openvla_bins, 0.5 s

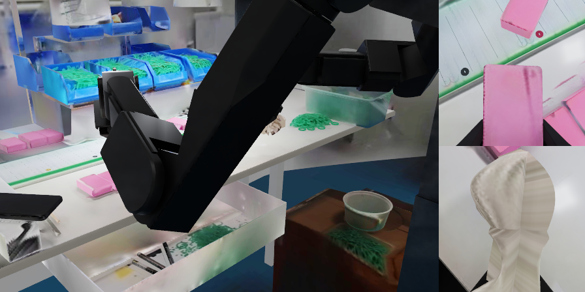R 81 -42 1079, -41 85 31, -4 -36 93, 27. L -219 -24 962, -16 52 84, 97 -8 24, 41. Camera 405, 1 -93 -37

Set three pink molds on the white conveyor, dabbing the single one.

134 139 147 127 137 122 58 87 125 131 124 103 116 0
